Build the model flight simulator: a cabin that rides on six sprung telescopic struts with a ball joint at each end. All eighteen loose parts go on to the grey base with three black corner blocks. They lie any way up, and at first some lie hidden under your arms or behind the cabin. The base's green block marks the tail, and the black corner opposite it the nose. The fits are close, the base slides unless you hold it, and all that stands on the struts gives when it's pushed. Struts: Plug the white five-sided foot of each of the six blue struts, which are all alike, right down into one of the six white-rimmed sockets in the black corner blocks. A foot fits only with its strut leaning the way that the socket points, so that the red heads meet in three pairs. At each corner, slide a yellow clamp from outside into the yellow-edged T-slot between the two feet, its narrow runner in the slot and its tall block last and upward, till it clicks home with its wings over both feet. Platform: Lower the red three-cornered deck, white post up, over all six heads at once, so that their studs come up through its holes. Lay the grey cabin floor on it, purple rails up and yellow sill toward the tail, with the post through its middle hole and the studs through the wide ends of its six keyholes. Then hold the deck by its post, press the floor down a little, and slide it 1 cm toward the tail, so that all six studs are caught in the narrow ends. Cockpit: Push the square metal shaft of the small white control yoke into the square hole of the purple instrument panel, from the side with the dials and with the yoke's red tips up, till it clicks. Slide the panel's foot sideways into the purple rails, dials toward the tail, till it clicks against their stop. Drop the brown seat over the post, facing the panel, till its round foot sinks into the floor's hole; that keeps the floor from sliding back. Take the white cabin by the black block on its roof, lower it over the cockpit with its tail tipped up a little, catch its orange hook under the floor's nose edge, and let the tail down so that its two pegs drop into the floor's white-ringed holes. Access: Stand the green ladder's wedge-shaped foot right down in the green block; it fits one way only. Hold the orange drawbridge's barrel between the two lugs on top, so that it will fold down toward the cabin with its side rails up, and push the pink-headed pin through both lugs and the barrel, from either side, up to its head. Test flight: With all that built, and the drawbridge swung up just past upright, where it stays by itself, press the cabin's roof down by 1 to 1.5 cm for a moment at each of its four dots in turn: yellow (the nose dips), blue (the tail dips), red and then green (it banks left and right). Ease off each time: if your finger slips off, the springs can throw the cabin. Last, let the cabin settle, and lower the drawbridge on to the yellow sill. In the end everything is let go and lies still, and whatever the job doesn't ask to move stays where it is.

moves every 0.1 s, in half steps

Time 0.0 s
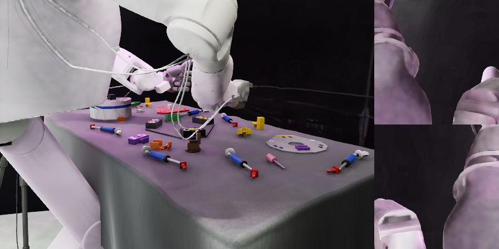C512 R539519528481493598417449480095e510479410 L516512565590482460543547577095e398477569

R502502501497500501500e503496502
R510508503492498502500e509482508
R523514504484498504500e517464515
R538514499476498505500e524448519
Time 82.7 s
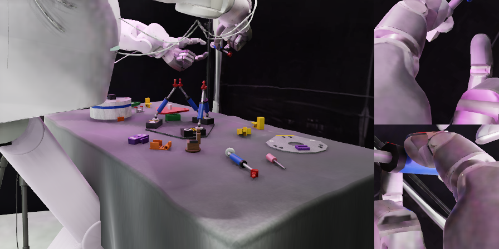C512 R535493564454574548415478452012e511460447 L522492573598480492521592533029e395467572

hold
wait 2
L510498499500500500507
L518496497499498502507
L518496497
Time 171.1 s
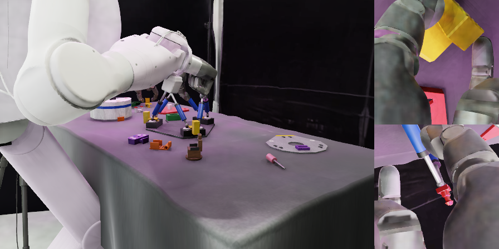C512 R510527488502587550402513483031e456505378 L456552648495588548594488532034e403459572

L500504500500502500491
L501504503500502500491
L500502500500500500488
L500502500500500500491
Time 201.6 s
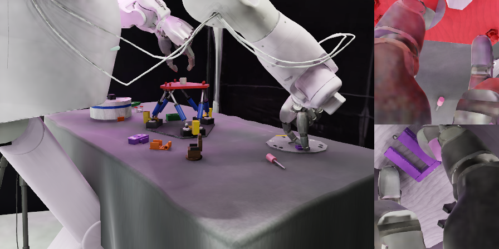C512 R583557465540592505501505400028e516464413 L500508526517595526597489477033e404458572

R501502498500500500494
R500502500500500500478
R500502500500500500480
R500502500499500502482
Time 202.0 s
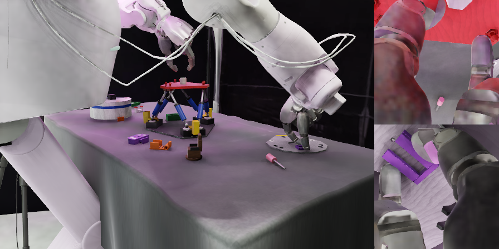C512 R584557465540592505501505400021e516464413 L500508526517595526597489477033e404458572

R498502499499500502482
R498502499500500500482
hold
hold
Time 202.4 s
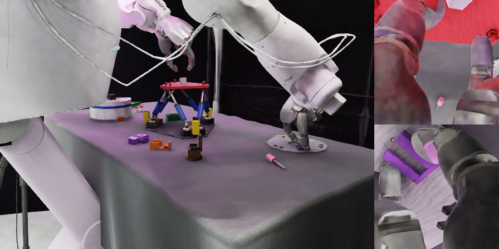C512 R584557465540592504500505400021e516465413 L500508526517595526597489477033e403459572

hold
L504500540491486499500e481508505
L504502630475454499500e437522512
L488506702467434497500e409528513
L475508669474446496500e423518508
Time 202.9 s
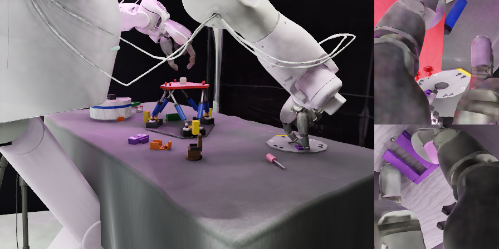C512 R584557465540592504500505400021e516465413 L499508555512598514598486513033e392462574

L483506571489476498500e467506501
L497502510
hold
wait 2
L489526547494486499500e482510499
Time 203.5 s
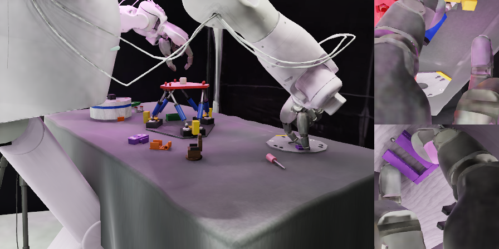C512 R584557465540592504500505400021e516465413 L498509560511599512597486519033e388463574

L446588654484452495500e439532494
L388634729485430498500e408538487
L381610685492444502500e425522489
L442544575497476501500e468506495
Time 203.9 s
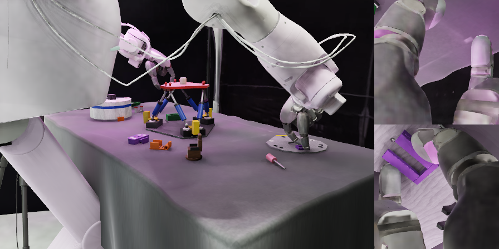C512 R584557465540592504500505400021e516465413 L480530597510599507582488556033e374469572

L489506510
hold
hold
hold
R497498505e500498500
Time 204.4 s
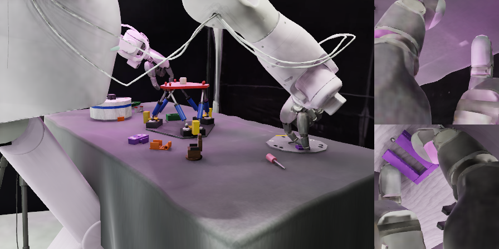C512 R583557465540592504500505400021e516464413 L478531599510599507580488558033e373469572

R490494517502504504490e501494498
R481488535505508508490e501490494
R473478554507510509490e502486492
R463466566508510510490e503482488
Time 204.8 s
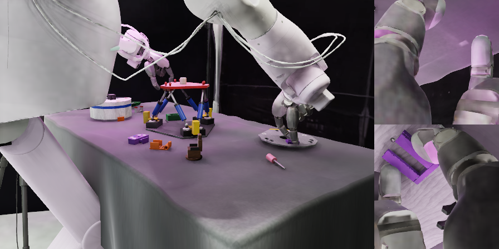C512 R579555472536593505495507400021e516462412 L478531599510599507580488558033e373469572

R455452576508510510490e502478485
R447438582508508510490e502476485
R440424585508506510490e501474482
R435412582507506509490e501474482
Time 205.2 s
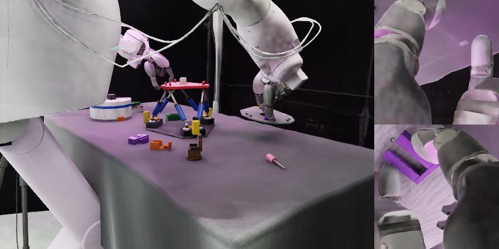C512 R564540492528596509488513402021e517457408 L478531599510599507580488558033e373469572

R430402575506504506490e500474481
R426394566506502501490e499476478
R427394552e498476480
R431398538502498497490e497478482
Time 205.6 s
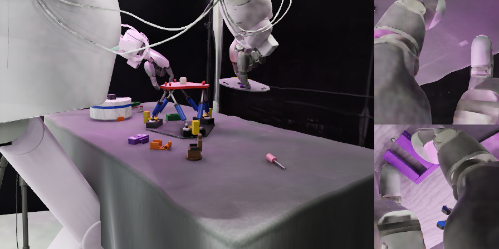C512 R548517506528595511487515402021e516451404 L478531599510599507580488558033e373469572

R435406527501496494490e497482482
R444418516502498492490e497484485
R454434510501498494490e496486486
R467452504500498496490e498492492
